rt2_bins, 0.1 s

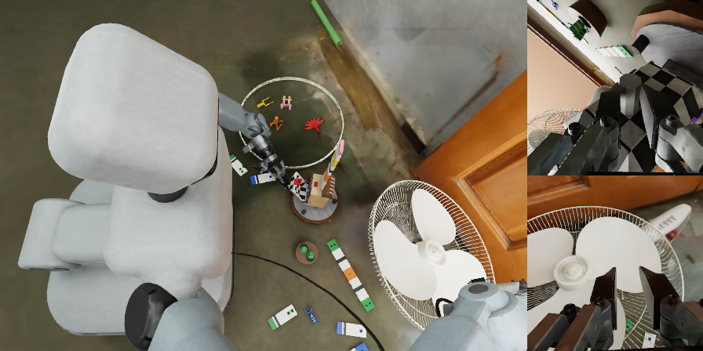R 668 -201 553, 57 9 -82, 16 -99 0, 21. L 272 240 111, 49 -77 -40, 46 62 -64, 16. Camera 159 -190 1290, 1 38 -93, 100 -3 0

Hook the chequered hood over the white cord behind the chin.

0 128 128 128 128 128 128 205 129 128 130 129 131 127 255
